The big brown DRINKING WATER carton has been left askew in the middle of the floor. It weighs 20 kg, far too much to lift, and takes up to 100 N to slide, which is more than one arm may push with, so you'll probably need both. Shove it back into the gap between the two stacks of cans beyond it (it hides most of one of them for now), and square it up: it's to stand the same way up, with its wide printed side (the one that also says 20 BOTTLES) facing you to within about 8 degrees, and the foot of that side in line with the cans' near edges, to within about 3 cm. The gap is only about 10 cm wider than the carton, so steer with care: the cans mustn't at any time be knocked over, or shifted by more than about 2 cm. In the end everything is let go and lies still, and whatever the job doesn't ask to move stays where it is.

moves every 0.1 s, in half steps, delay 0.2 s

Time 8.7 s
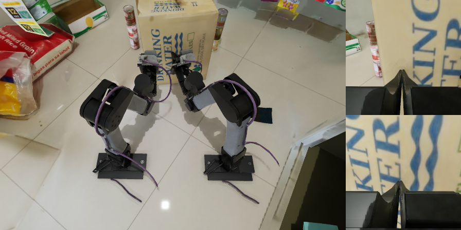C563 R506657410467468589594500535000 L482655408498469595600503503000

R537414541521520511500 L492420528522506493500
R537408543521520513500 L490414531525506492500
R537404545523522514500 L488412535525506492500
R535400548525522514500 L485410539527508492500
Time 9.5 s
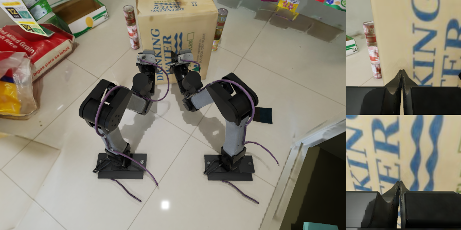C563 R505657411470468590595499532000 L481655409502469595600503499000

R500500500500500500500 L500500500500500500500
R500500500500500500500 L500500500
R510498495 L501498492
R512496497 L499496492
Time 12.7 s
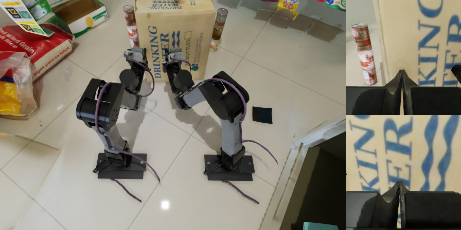C563 R499657414475467591596498526000 L476656413519468593598502481000

R500500500500500500500 L500500500500500500500
R500500500500500500500 L500500500500500500500
R511496493 L498496498
R510496495 L496496500
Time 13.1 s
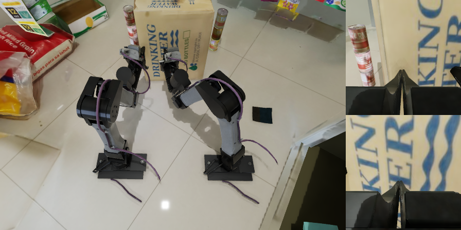C563 R497657415477467592597498523000 L475656415523468592597502476000

R510496495 L498496500
R510496495 L498496500
R510496497 L498496502
R510472507508486505500 L487480513502480498500
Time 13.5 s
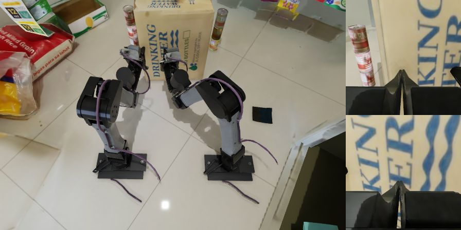C563 R497657415477467591597498524000 L475656415523468592597502476000

R511446517515474509500 L476462524506464496500
R511428519519474511500 L464448528510450495500
R511410519521480513500 L456436529516444493500
R513404521523488514500 L452430531518452493500
R515398523523492514500 L454426533520464493500
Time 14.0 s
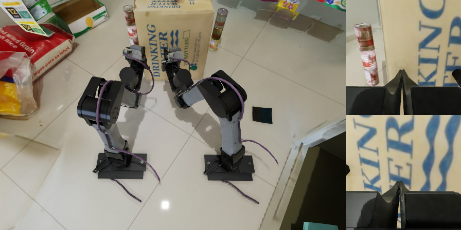C563 R497657415471466589595498530000 L475656415514468594599501486000

R514396525525494516500 L452424535522472493500
R516394529525496516500 L451420537522476493500
R516396533525498516500 L449418539522478495500
R518398537525502516500 L449416543522480495500
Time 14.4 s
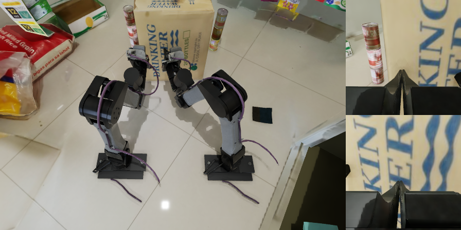C563 R497657415470466589595499531000 L475655415507468594600501492000

R519400541523504516500 L449414547524482496500
R519400547523508516500 L449412549524486496500
R521402551523510516500 L448410553526488496500
R522404554523512516500 L448408555526488494500
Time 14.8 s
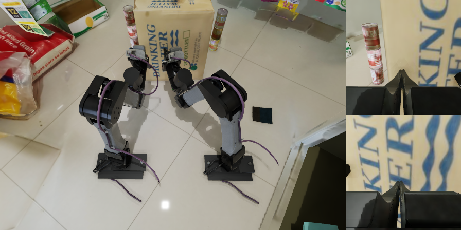C563 R497657415470466589595499532000 L475655416508468594600501492000

R526406556523516514500 L450408553526488494500
R530408556521518513500 L455406551526490494500
R532410558521520513500 L455406551526490494500
R534412558521520513500 L457404551528492494500
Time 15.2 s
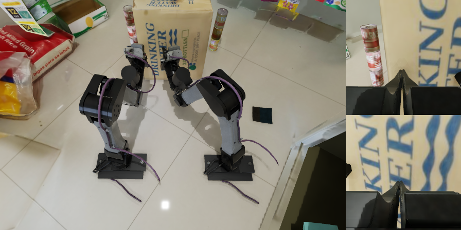C563 R496657417470465589595499531000 L473655418511468594599502489000

R534414558521522513500 L461402550528494494500
R536414559521522511500 L463402548528494494500
R536416559519524511500 L465400546528496494500
R538418561519524511500 L467398546528498494500
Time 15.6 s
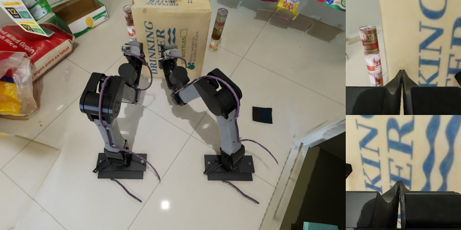C563 R494657419473465590596499528000 L472655421515467593599502485000

R538418561519524511500 L469398546530500494500
R538420561519524509500 L473398546530500494500
R540422563519524509500 L475398544530500494500
R540424563520522507500 L477396545530502494500
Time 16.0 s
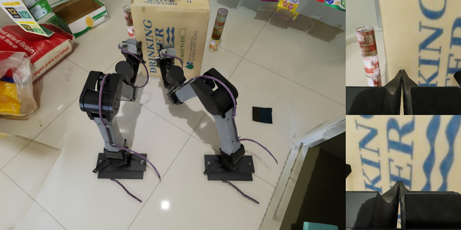C563 R493657421478464591597498523000 L470655423520467592598502480000

R540426565520522507500 L481396545528502494500
R542428565518520507500 L483396543528502496500
R542430567518520507500 L487396543530504496500
R542432567518520505500 L491396542530504496500
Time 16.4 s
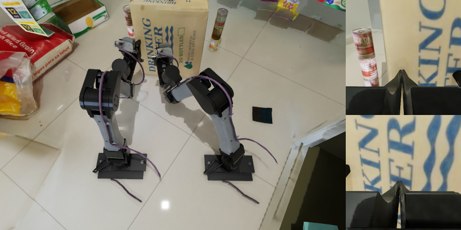C563 R491657423484463592599497516000 L469655426525467591597501474000

R542434569518520505500 L495396542530506496500
R541436571518518503500 L497398542530506496500
R541438571516516503500 L499398542530506496500
R541442573516514501500 L505398540528506496500
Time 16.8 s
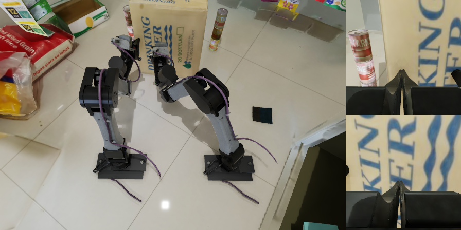C563 R490657424489463592599496510000 L468655428531466589595501468000

R541444575516514501500 L507398541528508496500
R543444575516514501500 L511398539528508496500
R543448575514512501500 L518402537528510496500
R545450577514512499500 L521402540528512496500
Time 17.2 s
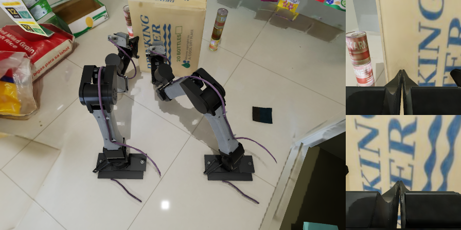C563 R489657426494462592600495505000 L467655431536466587592501462000

R545450579514510499500 L525406540526514496500
R545454581512510499500 L529408540524514496500
R547456583510510499500 L533412542524516496500
R547456583510508499500 L537416543522516495500
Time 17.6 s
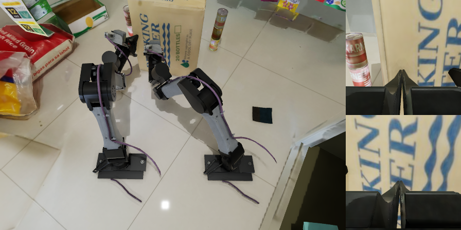C563 R487657428498462593600495500000 L466655433543466584589500455000

R500500500500500500500 L500500500500500500500
R500500500500500500500 L500500500500500500500
R508502497 L501494492
R508500497 L500492494
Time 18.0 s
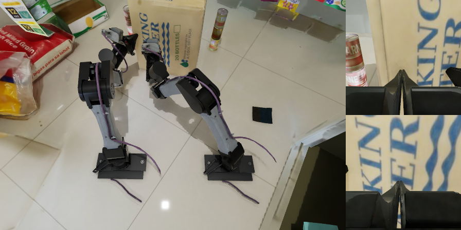C563 R486657429501464593600494497000 L466655434549466581586500448000

R510502499 L502494494
R510500499 L502494496
R512498501 L502494496
R512496501 L502494496
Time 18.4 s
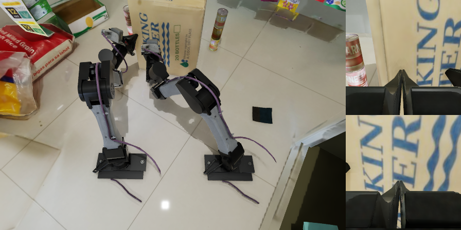C563 R486658428500463593600494498000 L466655434549466580585500448000

R512496501 L502494496
R507496480 L498494476
R505496460 L495494456
R535492458500504500500 L517490459
R567472464500508504500 L540474469506498500500
R590454472502512506500 L553470479508498501500
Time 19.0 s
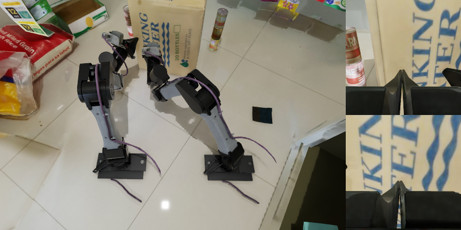C563 R487662426499466594600492498000 L466658430549469582585498448000

R571444481505510508500 L543476485508498501500
R581450487505512508500 L541482489508494501500
R589466486502512506500 L543484489506492500500
R593468484500512506500 L551480487508494501500
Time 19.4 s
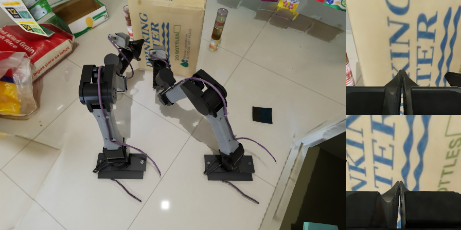C563 R495661422501467595599490495000 L473656427550468580585498447000

R599460485501512508500 L553476487510494501500
R601458485503512510500 L551478489508492501500
R583466485503510510500 L541480491508492501500
R581470487503510510500 L543480491508492501500
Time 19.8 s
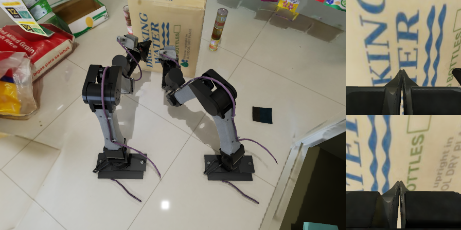C563 R508660420507470595599489490000 L482657426550467580584498446000

R577472485503510510500 L539480493508492501500
R569472489503510508500 L535482492508492501500
R563470490505510510500 L528484496508492501500
R555474490503508508500 L524484498506492500500
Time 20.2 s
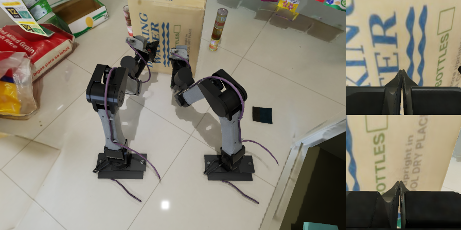C563 R520659419513471595598491484000 L491656425550466580585498447000

R555476490503508508500 L524484498506494500500
R551474491505508508500 L522486499506494500500
R537476490505506508500 L514486501506494500500
R526480498503506508500 L507486509506496500500
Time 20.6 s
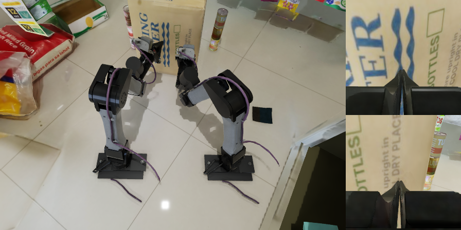C563 R527658418517472594598492480000 L495656424549465580585499448000

R524478504505506508500 L505488514506496500500
R524476508505508508500 L507486520506496500500
R521476513507506509500 L506490524506496500500
R519474517507506509500 L508494525
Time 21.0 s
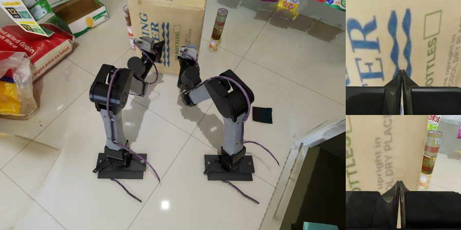C563 R529658418518472594597493479000 L496655425548465580586499449000

R515476517506504506500 L509496521
R513482513504504506500 L507496516
R509486509504502504500 L507494513
R509484509506502506500 L507494513
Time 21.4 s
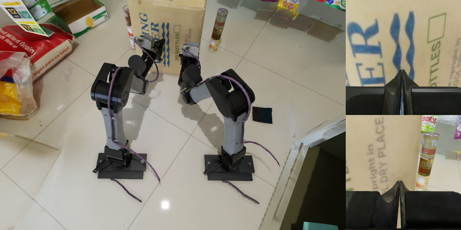C563 R530657420520472594597494477000 L496655427547464580586499449000

R509484509506502504500 L505494512
R509484509506502504500 L505494510
R509484509506502504500 L505494510
R509484509506502504500 L505494512
R509484509506502504500 L505494510
R510484507506502504500 L505494512
R508486507504502504500 L505494512
R508486507504502504500 L505494510
R508486507504502504500 L505494510
R508486507 L505494510
R508486507 L505494510
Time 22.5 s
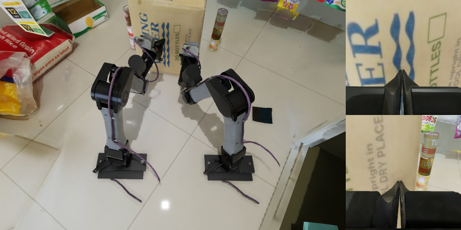C563 R530657420521472594597495477000 L497655427547464580586499449000

R508486507 L505494510
R508486507 L505494510
R508486505 L505494510
R506486504 L505494510
R508486505 L505494508
R508486505 L505494508
R506486504 L505494508
R506486504 L505494508
R506486504 L505494508
R508486505 L505494508
R506486504 L505494508
R506486504 L505494508
R515474519508498503500 L509468511508496499500
R524462532514494503500 L513444511514496497500
R526448538518492503500 L517424511518494495500
R529434544522492503500 L521406511525494492500
R531428546522492503500 L521398511527494492500
R535422548524490504500 L523392512527494490500
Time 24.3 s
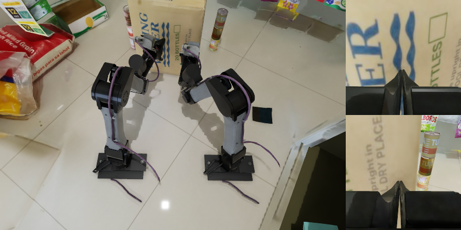C563 R530657421521472594597496477000 L497655427547464581587500450000

R537420551526490504500 L525390512529492490500
R541418553526490502500 L527386514529490490500
R541418553526490504500 L527388514529490490500
R541418553526492504500 L525388512531488490500
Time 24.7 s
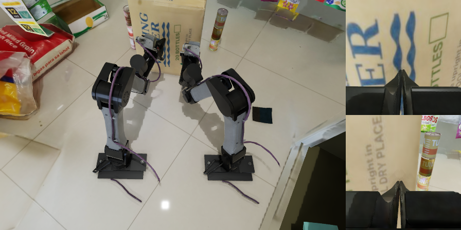C563 R531657421520471594598496478000 L497655428544464582588500452000

R500500500500500500500 L500500500500500500500
R500500500 L500500500500500500500
R496500496 L502496498
R496498496 L492496493
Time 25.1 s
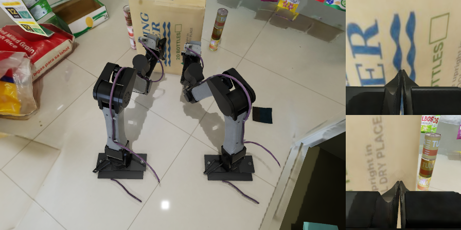C563 R532657422519471594598496479000 L498655428542464584589500455000

R496498498 L492496493
L492496493
L496496494
L496496494
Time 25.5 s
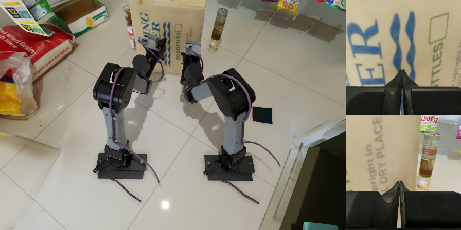C563 R532657422520471594598497479000 L498655428542464583589500455000

R505480512508502501500 L504470500508510497500
R512462525514504503500 L514446507516516495500
R518450531516502503500 L518426505520516493500
R522434536520498503500 L522408505525512492500
R524428538522496501500 L522400505527506490500
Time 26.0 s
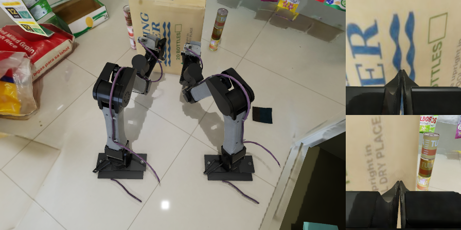C563 R532657422521471593597498477000 L498655428544464582588501453000

R525422540524494502500 L524392506529504490500
R529420542524494502500 L526390506529502488500
R533418544526494502500 L526388508529498488500
R535418546526494502500 L528386508531496488500
R539418549526492502500 L530386508531492488500
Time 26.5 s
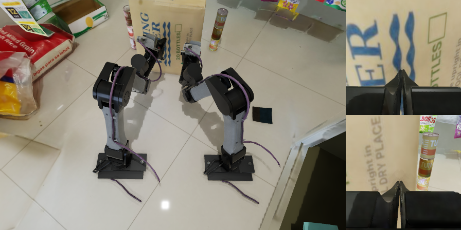C563 R532657422522471593597498476000 L498655428545464581587501452000

R543416551526492502500 L531386510531488488500
R547416553528492502500 L533386512531488488500
R549416553528492502500 L533388512531488490500
R549414553528492504500 L533388512531488490500
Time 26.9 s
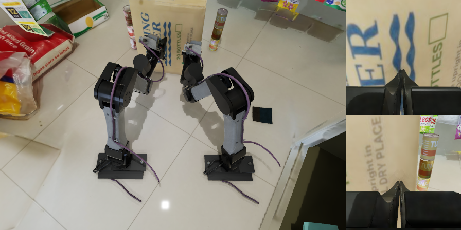C563 R533657423521470593597497478000 L499655429541463584590500456000

R549414551528494504500 L531388514531488490500
R549414549528494504500 L529388514531488490500
R549412549528494504500 L529390514531488490500
R549412547528494504500 L527390514531490490500
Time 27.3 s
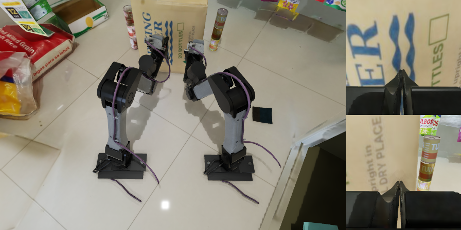C563 R535657426518468593598497480000 L501654430533463587593501464000

R549412547528494506500 L525390516531490490500
R549412547528496506500 L525392516531492490500
R549410545528496506500 L523392518529492492500
R500500500500500500500 L500500500500500500500
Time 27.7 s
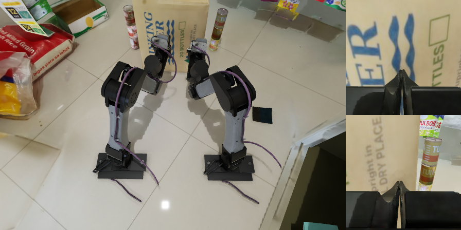C563 R536657428515467593599497483000 L503654431526462589596502473000

R500500500 L500500500500500500500
R498498494 L504496496
R498498494 L499494488
R498498494 L497494490
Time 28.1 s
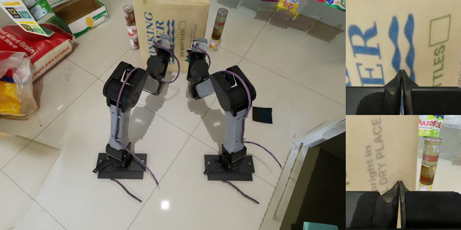C563 R537657428515467593599498483000 L503654431522462590597502477000

R500498494 L497496492
R498498496 L497496492
R500498496 L497496492
R508478507506506500500 L508472499508502499500
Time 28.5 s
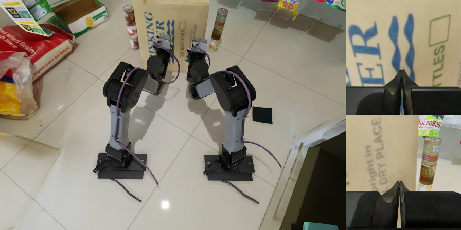C563 R537657428516467593599498483000 L503654431522461590597502477000

R515460517510510501500 L520448505514500495500
R519446521514508501500 L526430504518504495500
R522430524518504501500 L532412504524512494500
R526424526520500501500 L536404504526516494500
R528418528522500501500 L538398505528516494500
R532414530524498502500 L536396508528516494500
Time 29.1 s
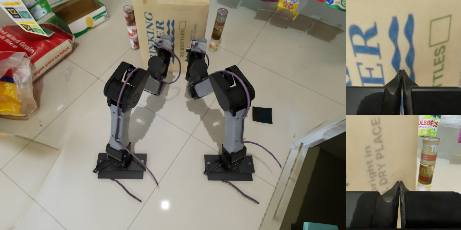C563 R537657428518467593598498481000 L503654431520461590598502480000

R534412532526496502500 L535394510528514494500
R538412535526496500500 L533394514529512492500
R540410539526494500500 L531394518529508492500
R542410539528494502500 L527394522529506492500
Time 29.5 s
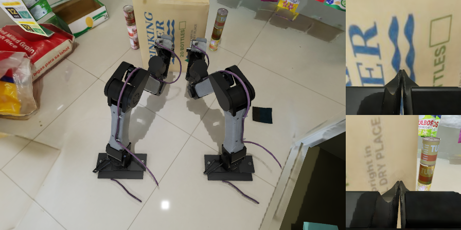C563 R537657429517467593598498481000 L503654432519461590598502481000

R544408539528494502500 L522394524529506492500
R544408539528494504500 L522394524529506492500
R542408537528494504500 L517396523529504492500
R542408537528494504500 L512396525529504492500
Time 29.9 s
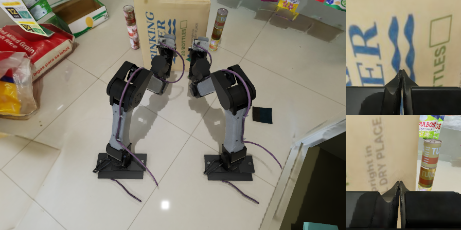C563 R538657431514466593599497484000 L505654433516461591599502484000

R542406535530494504500 L508396527529502492500
R542406535530494506500 L504396528529500492500
R540406535528494506500 L500398530528500494500
R540404535528494506500 L498398532528498494500
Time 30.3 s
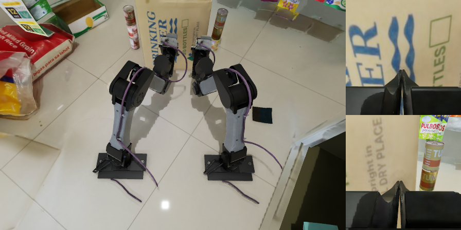C563 R540657433510465593599497489000 L506654434513461591599502487000

R540404535528494506500 L494398534528498494500
R540404535530496506500 L492398536529496492500
R538404535530496504500 L488398535527496492500
R536404532528494504500 L484400537526496494500
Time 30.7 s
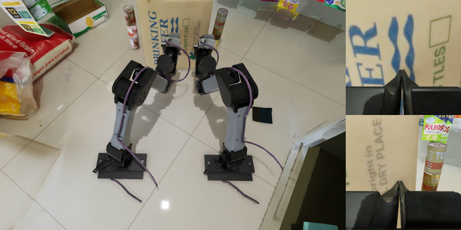C563 R541657435505464593600498493000 L508654436510460591599503490000

R534402532528494504500 L480400537526496494500
R534402530528494506500 L477400539526494494500
R534402530528494506500 L475402538526494494500
R534402528528492506500 L473402540526492494500
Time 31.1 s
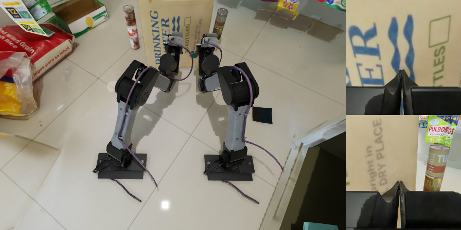C563 R543656438501463593600498498000 L509654437508460591600503493000

R534402528528490506500 L471402540526492494500
R532402528528490506500 L469404542526492494500
R532400528528490506500 L469404542526494494500
R534400530528490506500 L469404544526494496500
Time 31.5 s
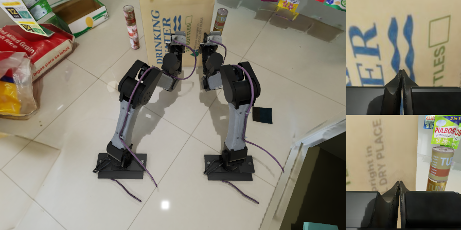C563 R545656441494462592600499506000 L511654439504459591600503497000

R534400530528490506500 L469406544526494496500
R534400530528492508500 L467406546526494498500
R534402530528492508500 L467406546526494498500
R532402530528494508500 L467408546526494498500
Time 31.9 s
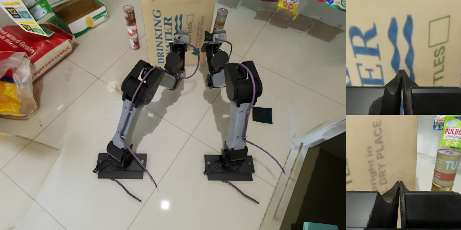C563 R546656443484461591598500517000 L512654440501458591600504501000

R530402532528494508500 L465408548526494498500
R528404532528494508500 L465408548526494498500
R526404534525496510500 L463410550526496500500
R522406534525498510500 L461410550526496500500
